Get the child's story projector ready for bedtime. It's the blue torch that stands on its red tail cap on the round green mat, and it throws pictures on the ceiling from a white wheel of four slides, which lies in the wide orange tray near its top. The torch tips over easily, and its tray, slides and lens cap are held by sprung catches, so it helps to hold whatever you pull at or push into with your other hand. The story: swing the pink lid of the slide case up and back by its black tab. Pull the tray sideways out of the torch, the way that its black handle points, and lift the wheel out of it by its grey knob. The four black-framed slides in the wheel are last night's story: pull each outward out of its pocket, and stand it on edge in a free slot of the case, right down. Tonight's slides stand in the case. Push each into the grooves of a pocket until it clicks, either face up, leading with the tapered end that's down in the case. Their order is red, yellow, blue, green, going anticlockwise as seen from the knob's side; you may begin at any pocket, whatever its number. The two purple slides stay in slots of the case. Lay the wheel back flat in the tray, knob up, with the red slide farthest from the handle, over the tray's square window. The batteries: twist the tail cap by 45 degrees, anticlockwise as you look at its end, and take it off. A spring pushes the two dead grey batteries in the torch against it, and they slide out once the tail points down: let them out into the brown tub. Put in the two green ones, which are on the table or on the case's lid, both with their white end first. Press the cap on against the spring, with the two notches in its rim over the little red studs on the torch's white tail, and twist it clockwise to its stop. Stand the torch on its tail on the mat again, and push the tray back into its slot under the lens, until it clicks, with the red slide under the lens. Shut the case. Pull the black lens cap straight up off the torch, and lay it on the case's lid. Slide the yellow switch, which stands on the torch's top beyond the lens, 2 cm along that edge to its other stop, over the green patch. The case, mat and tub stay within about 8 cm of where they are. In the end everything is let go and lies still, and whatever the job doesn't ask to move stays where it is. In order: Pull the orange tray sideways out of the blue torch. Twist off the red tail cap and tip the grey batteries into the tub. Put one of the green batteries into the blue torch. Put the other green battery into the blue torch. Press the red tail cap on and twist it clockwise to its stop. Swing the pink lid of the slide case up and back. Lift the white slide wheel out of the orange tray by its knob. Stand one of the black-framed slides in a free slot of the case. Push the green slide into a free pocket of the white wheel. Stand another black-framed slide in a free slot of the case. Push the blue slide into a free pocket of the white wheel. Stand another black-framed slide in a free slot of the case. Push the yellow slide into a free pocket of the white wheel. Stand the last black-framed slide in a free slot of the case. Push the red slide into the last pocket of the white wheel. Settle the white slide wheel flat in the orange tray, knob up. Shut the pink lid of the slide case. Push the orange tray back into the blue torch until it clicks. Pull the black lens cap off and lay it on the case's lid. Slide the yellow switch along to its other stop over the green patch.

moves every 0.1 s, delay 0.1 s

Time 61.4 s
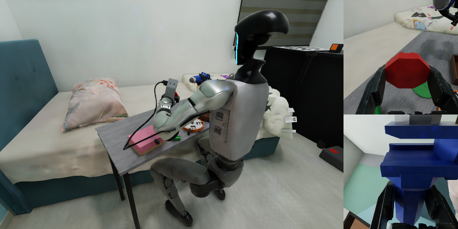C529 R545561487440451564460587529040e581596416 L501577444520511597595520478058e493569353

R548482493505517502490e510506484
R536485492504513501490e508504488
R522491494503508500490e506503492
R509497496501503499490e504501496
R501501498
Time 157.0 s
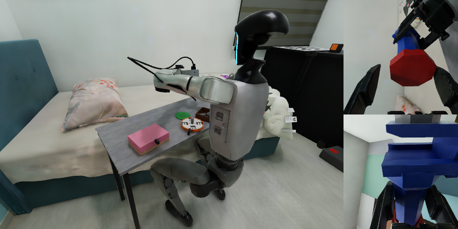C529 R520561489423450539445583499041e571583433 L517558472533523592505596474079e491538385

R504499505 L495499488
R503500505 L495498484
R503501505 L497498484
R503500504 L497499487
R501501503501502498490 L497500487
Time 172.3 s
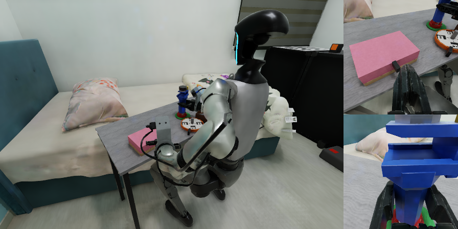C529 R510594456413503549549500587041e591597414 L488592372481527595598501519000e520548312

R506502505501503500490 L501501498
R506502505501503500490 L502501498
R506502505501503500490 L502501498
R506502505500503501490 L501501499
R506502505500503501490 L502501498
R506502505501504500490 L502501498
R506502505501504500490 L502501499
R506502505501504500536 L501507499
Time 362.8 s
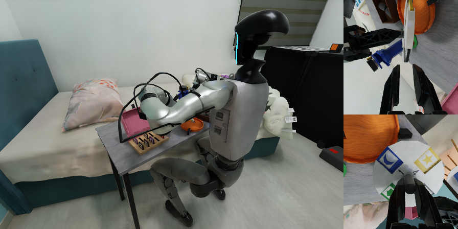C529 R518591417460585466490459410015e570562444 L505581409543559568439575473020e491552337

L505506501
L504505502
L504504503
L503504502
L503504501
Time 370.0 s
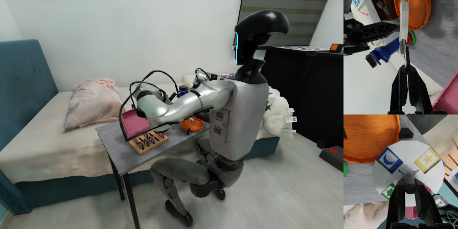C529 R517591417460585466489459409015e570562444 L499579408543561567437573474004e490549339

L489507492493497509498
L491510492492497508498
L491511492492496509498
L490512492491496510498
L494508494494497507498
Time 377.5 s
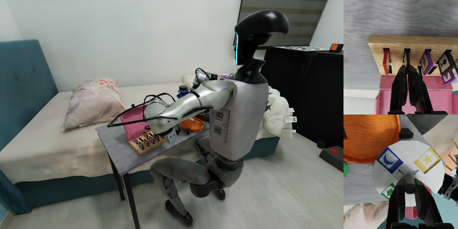C529 R518591417460585466489459409015e570562444 L479610393478594526425501434004e490553340

L502504500
L503504500
L503504500
L503504500
L503504500
L503504500
L503503500
L503504500
L503504500
L503504500
L503503500
L503503500
L503504500
L503504500499500499518
L503504500499500499518
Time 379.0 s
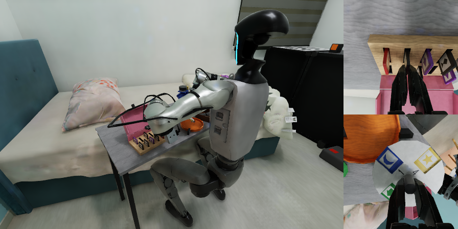C529 R518591417460585466489459409015e570562444 L479611393477594526425500434008e490554340

L502501500500500500512
hold
L500498501
L500498502
L500498502
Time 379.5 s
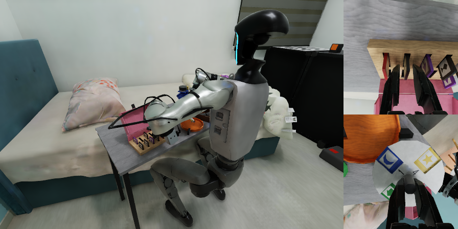C529 R518591417460585466489459409015e570562444 L480612392478594525425500433020e490554340

L500498501
L500498502
L500492502
L500486502
L501481502
L502479503
L502484503
L506488507
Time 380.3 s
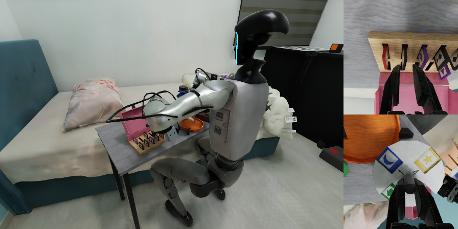C529 R518591417460585466489459409015e570562444 L479607392477594525426500433020e489551340

L509491509
L511492510
L512494509501501498500
L511495508
L509496506
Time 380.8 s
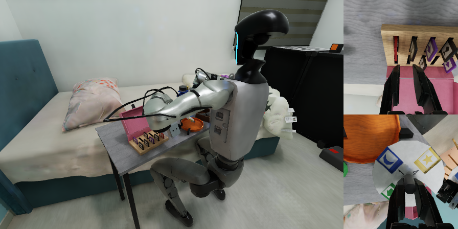C529 R518591417460585466489459409015e570562444 L482604396477594526425500434020e489551342

L508500505
L506503505
L505505505
L503505504
L502504503
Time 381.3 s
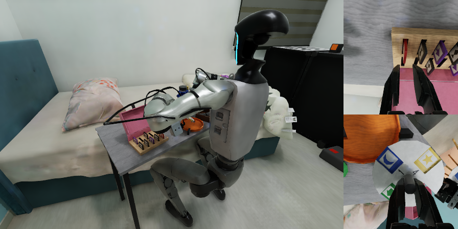C529 R518591417460585466489459409015e570562444 L485605397479594527425502434020e489553343

L501502503
L500502502
L500503502
L500503502
L500503501
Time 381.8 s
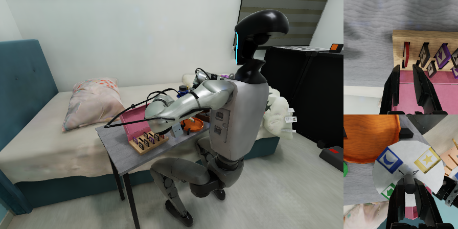C529 R518591417460585466489459409015e570562444 L485607398478594526425501434020e489555343

L500503500
L500503500
L501503501
L501503501
L501503501
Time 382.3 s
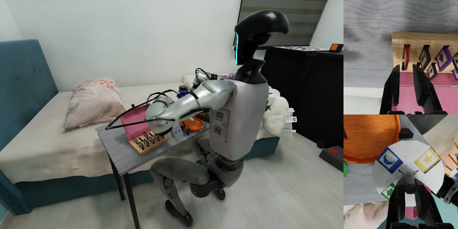C529 R518591417460585466489459409015e570562444 L485608398478594526425501434020e489556343

L500503501
L500503500
L500503500
L501503500
L501503501
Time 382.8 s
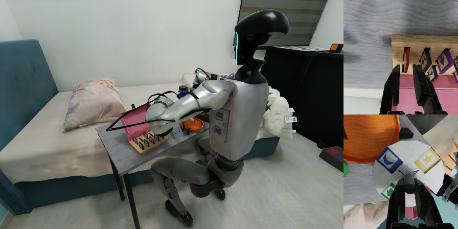C529 R518591417460585466489459409015e570562444 L485610398478594526425501434020e489556344

L501503501
hold
hold
hold
hold
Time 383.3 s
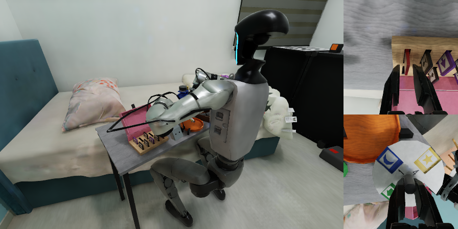C529 R518591417460585466489459409015e570562444 L485610398478594526425501434020e489557344

hold
L500499500500500500480
L500499500500500500480
L500500500500500500493
hold
hold
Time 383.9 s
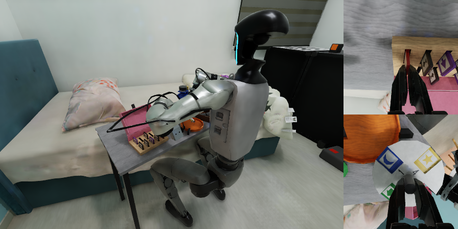C529 R518591417460585466489459409015e570562444 L485610398478594526425501434004e489557344

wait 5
L500493500
L500487500
L501482501
L501481502
L501481501
L501481501
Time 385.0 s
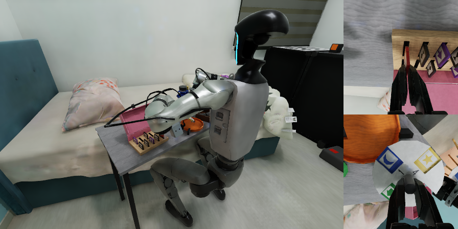C529 R518591417460585466489459409015e570562444 L485605397478594526425501433004e489554343

L501480501
L502481502
L501487502
L501493502
L500496501
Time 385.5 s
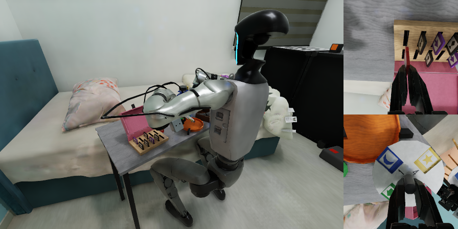C529 R518591417460585466489459409015e570562444 L485600398478594526425501434004e488550343

L499496501
L499496501
L500497501
L500497501
L499497501
L499497501
L499497501
L499497501
L499497501
L499497501
L500498501
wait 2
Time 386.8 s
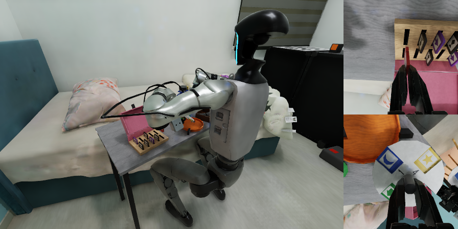C529 R518591417460585466489459409015e570562444 L485599398478594526425501434004e488550343

hold
L503494503504502496497
L506489505507503492497
L508486506509504489497
L506491505506503492497
L506491505506503491497
L507489505507503490497
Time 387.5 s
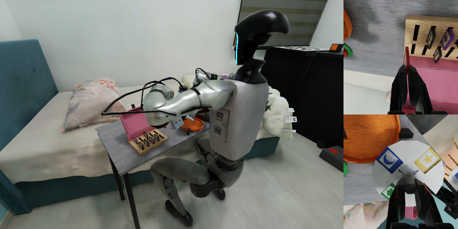C529 R518591417460585466489459409015e570562444 L488595400490593537422516439004e488547341

L508487505509503488497
L505490504507502492497
L505490504507502492497
L506488505507503491498
L507486505508503489498
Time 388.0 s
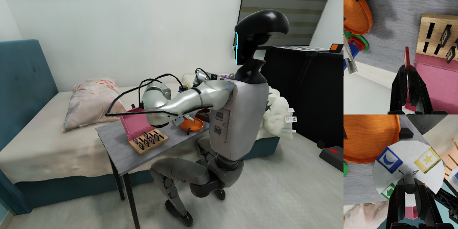C529 R518591417460585466489459409015e570562444 L491590402505588547423533446004e489546339

L505490504506502492498
L505490504506502491498
L506488505507503490498
L508486505509504488498
L506491504507502491498
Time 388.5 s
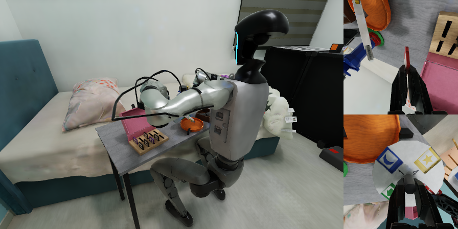C529 R518591417460585466489459409015e570562444 L494585404519581555425548454004e489545338

L506490504507502491498
L506488505507503490498
L507486505509503488498
L506490504506502491498
L506489504507502491498
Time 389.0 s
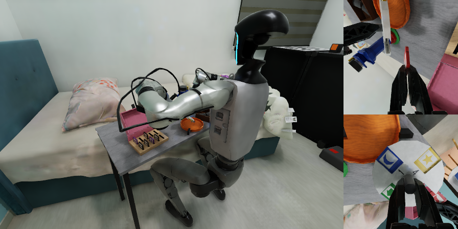C529 R518591417460585466489459409015e570562444 L497580406531572562431562463004e489548339

L507488504508503489498
L508485506510504487498
L505490504506502491498
L501495502503501496498
hold
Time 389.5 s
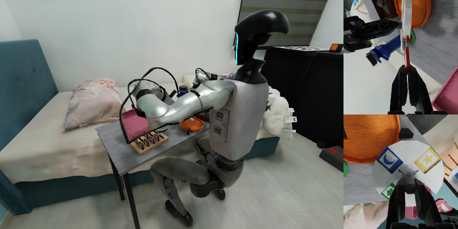C529 R518591417460585466489459409015e570562444 L500576408542561567438573472004e489550339

hold
hold
hold
hold
hold
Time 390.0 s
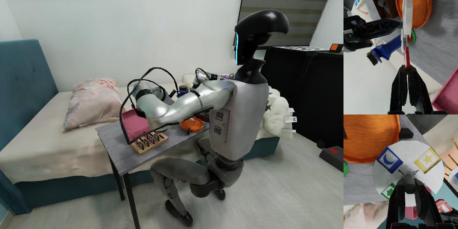C529 R518591417460585466489459409015e570562444 L500576408543561567438574473004e489551339

hold
L501502501501501499498
L502504502503502498498
L501504501
L501504501
L502504501
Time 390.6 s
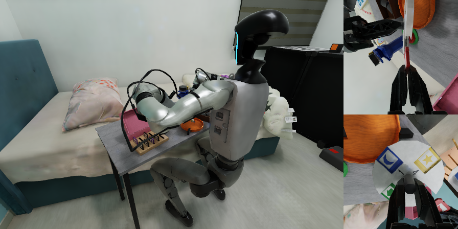C529 R518591417460585466489459409015e570562444 L500577409545558568439576476004e490553340

L503504501
L502505501
L504505501
L504506501
L504505500
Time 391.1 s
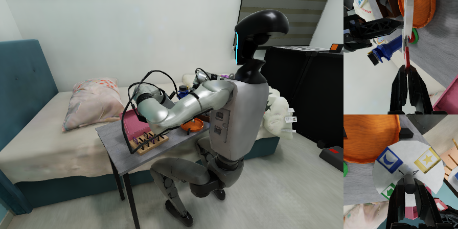C529 R518591417460585466489459409015e570562444 L500578410544557569440576476004e490554340

L504505500
L504504500
L504505500
L504505500
L504505500
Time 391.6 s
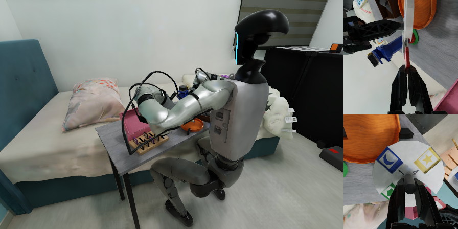C529 R518591417460585466489459409015e570562444 L501579411544557569439576476004e490555341

L503504499
L503504499
L504505499
L504505500
L504505500
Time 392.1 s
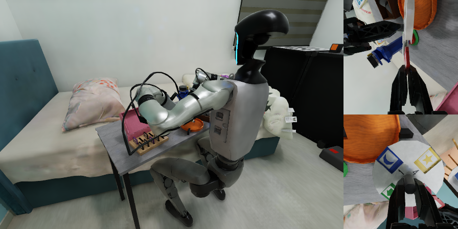C529 R518591417460585466489459409015e570562444 L502579411544557569439576476004e490555341

L504505500
L504504500
L503503499
L503503499
L502503499
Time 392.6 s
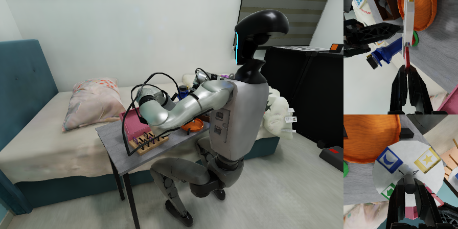C529 R518591417460585467489459409015e570562444 L503580411544558569439576476004e490556341

L502503499
L502503499
L502503499
L502503499
L502503499
L502502499
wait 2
L503502501
L505504502
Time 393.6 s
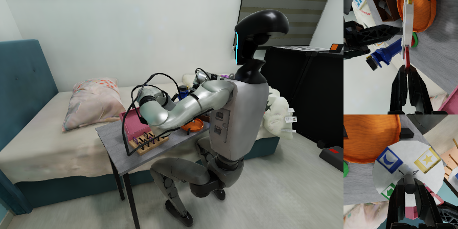C529 R518591418460585467489459409015e571562444 L503581411544558568439575475004e490556341

L506506503
L505505504
L504504504
L503504503
L503503503
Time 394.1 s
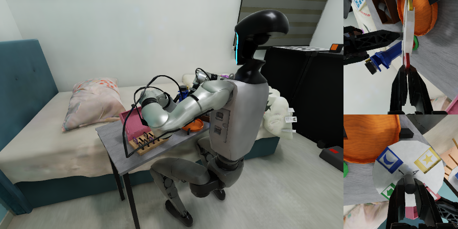C529 R518591417460585466489459410015e571562444 L506583412545558568440576475004e491558341

L503503503
L503503503
L503502502
L502502502
L502501502
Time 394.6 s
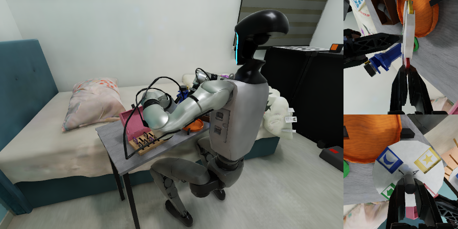C529 R518591418460586467488460409015e571562444 L506584413544558568440576475004e491559342

L503502502
L503502502
L503501502
L501501502
L501501502
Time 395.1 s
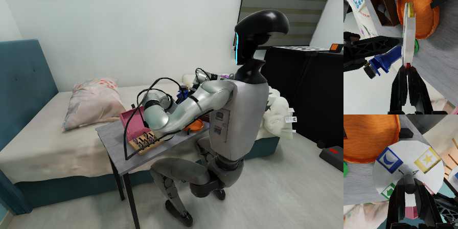C529 R518591417460585466489459410015e571562444 L508585414545558568440576475004e491560342

L502501502
L502501502
L503502502
L503502502
L503502502
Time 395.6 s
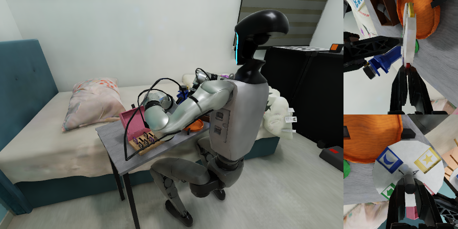C529 R518591418460586468488460409015e571562444 L508586414544558569440576475004e492561342

R500499498 L503502501
R499498498 L503501501
R499498498 L502501500
R499498498 L502500500
R499498498 L502500500
R499498498 L502500500
R499498498 L502500500
R499498498 L502500500
R499498498
R499498498
R499498498
R499498498
R499498498
R499498498
R499498498 L502500500500501500518
R499498498 L502501500500501500518
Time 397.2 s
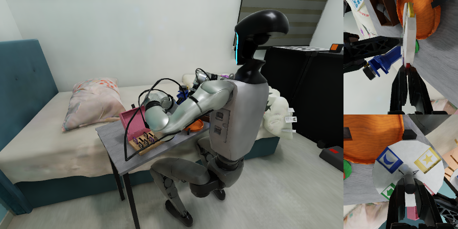C529 R518591417459585466488458410015e571562444 L508586414544558568439575475008e492561342

L501500501501501500512
R501502501 L503496502502501498500
R502506506504501498490
R502507509505502498490
R502505507503501498490
